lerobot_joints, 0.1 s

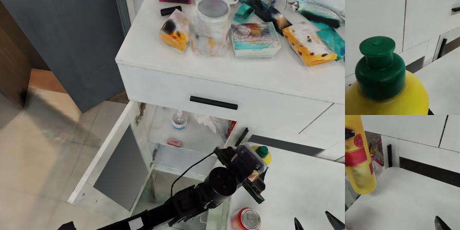R joints -43 45 34 -23 -59 -30, 264 -344 179, 89 33 -32, 34 -94 -2, 84. L joints -56 117 94 12 -11 0, 389 -197 203, 69 -69 -23, -71 -71 0, 61. Camera 153 -10 788, 50 9 -86, 17 -99 0
{"right_j1.pos": -42.9, "right_j2.pos": 44.6, "right_j3.pos": 34.0, "right_j4.pos": -22.9, "right_j5.pos": -58.9, "right_j6.pos": -29.9, "right_grip.pos": 96, "left_j1.pos": -55.9, "left_j2.pos": 117.5, "left_j3.pos": 94.3, "left_j4.pos": 12.2, "left_j5.pos": -10.5, "left_j6.pos": -0.4, "left_grip.pos": 70}

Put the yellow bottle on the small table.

{"right_j1.pos": -42.9, "right_j2.pos": 44.6, "right_j3.pos": 34.0, "right_j4.pos": -22.9, "right_j5.pos": -58.9, "right_j6.pos": -29.9, "right_grip.pos": 96, "left_j1.pos": -57.1, "left_j2.pos": 123.0, "left_j3.pos": 100.4, "left_j4.pos": 11.7, "left_j5.pos": -7.4, "left_j6.pos": 0.3, "left_grip.pos": 52}
